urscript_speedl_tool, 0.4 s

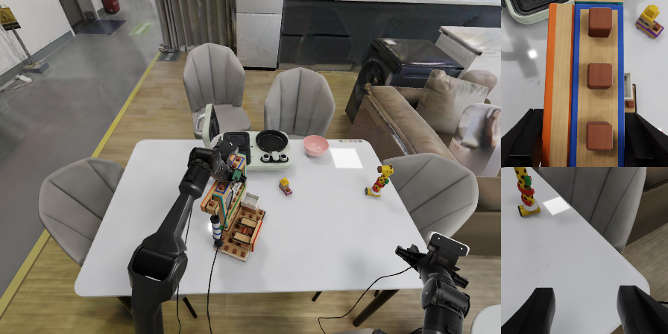R 502 648 291, 47 57 67, 83 -2 -56, 43. L -59 614 537, 20 85 49, 92 0 -38, 47. Camera 875, 2 73 69, 100 -2 0

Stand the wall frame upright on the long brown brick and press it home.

speedl(in_tool([0.000, 0.000, 0.000, 0.00, 0.00, 0.00]), a=5) # right
rq_move(124) # right
speedl(in_tool([-0.002, 0.001, 0.002, 0.01, 0.00, 0.01]), a=5) # left
rq_move(152) # left
